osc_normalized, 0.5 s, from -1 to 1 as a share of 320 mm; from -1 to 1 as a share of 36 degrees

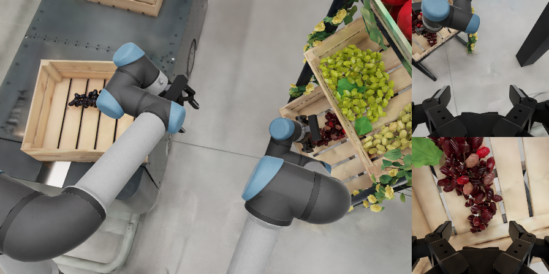R 736 -350 516, 33 -53 -78, -93 -33 -17, 82. L 589 97 796, -18 -59 -79, -96 27 1, 85. Camera 168 -42 1788, 35 7 -93, 20 -98 0

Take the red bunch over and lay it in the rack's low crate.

[0.000, 0.001, 0.003, 0.000, 0.000, 0.000, -0.94, 0.000, 0.000, 0.000, 0.000, 0.000, 0.000, -1.00]
